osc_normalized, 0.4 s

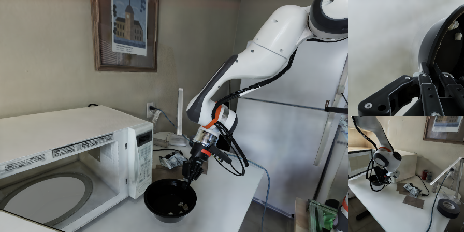R 476 89 92, 5 57 -82, 12 81 57, 10. Camera 197 563 522, 58 -77 -27, -79 -61 6

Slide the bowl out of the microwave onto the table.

[-0.015, -0.293, -0.030, 0.000, 0.000, 0.030, 1.00]
